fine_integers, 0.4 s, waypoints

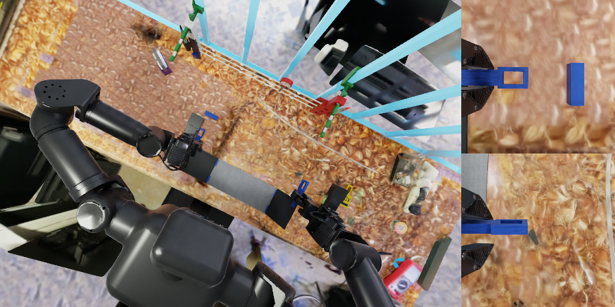R 282 -297 101, 17 18 -97, 7 -98 -17, 31. L 248 177 17, 18 1 -98, 7 -100 0, 22. Camera 295 32 996, -1 -1 -100, 52 -86 0
28199,-29682,10122,-29483,-817,-2568,3120,24817,17733,1685,-31196,-1113,-2776,2182

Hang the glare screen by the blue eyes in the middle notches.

28434,-31584,8797,-29492,-756,-2573,3032,24818,17734,1685,-31199,-1102,-2780,0
